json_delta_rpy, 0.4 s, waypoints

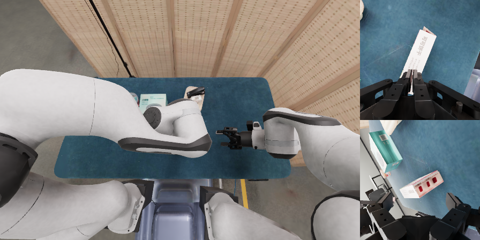R 336 -210 141, 8 83 -55, -44 -47 -77, 85. L 312 -6 170, 9 -25 -96, -90 -43 3, 3. Camera 149 -20 833, 36 4 -93, 9 -100 0

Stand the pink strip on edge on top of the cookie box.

{"right": {"position": {"x": 0.0, "y": 0.2, "z": -0.2}, "rotation": {"roll": -0.4, "pitch": -0.1, "yaw": 0.0}}, "left": {"position": {"x": 2.0, "y": -15.1, "z": -25.4}, "rotation": {"roll": 0.9, "pitch": -0.4, "yaw": -5.4}, "grip": 0.00}}
